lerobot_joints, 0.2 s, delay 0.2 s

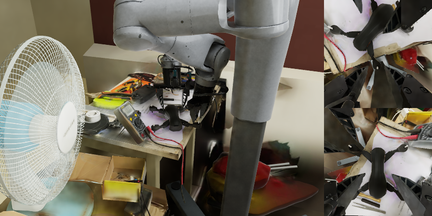R joints -29 -46 -3 -110 2 35 60, 276 -51 59, -11 23 -97, 90 45 1, 68. L joints 8 -78 36 -126 -147 -15 67, 165 -15 53, 14 -5 -99, -36 -93 0, 42. Camera -40 890 603, 31 -82 -48, -93 -36 0
{"right_j1.pos": -28.7, "right_j2.pos": -45.6, "right_j3.pos": -3.3, "right_j4.pos": -109.6, "right_j5.pos": 2.3, "right_j6.pos": 34.7, "right_j7.pos": 59.7, "right_grip.pos": 82, "left_j1.pos": 8.2, "left_j2.pos": -78.4, "left_j3.pos": 35.8, "left_j4.pos": -125.9, "left_j5.pos": -146.8, "left_j6.pos": -14.9, "left_j7.pos": 67.3, "left_grip.pos": 51}

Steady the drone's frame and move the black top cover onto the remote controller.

{"right_j1.pos": -29.6, "right_j2.pos": -46.3, "right_j3.pos": -3.8, "right_j4.pos": -108.8, "right_j5.pos": 2.1, "right_j6.pos": 34.3, "right_j7.pos": 58.7, "right_grip.pos": 80, "left_j1.pos": 9.1, "left_j2.pos": -78.9, "left_j3.pos": 36.6, "left_j4.pos": -124.6, "left_j5.pos": -146.1, "left_j6.pos": -14.7, "left_j7.pos": 66.4, "left_grip.pos": 51}
